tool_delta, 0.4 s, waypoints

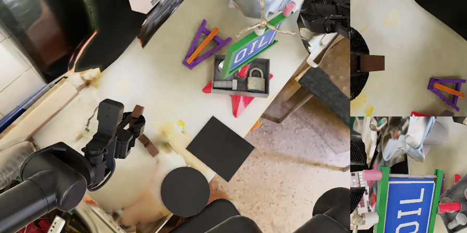R 298 683 464, -58 59 55, -68 2 -74, 29. L -111 943 301, 28 70 65, 94 -6 -34, 22. Camera 1040, 0 95 31, 100 0 0

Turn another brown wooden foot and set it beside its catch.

R500500501500500500503 L479497495530499452478
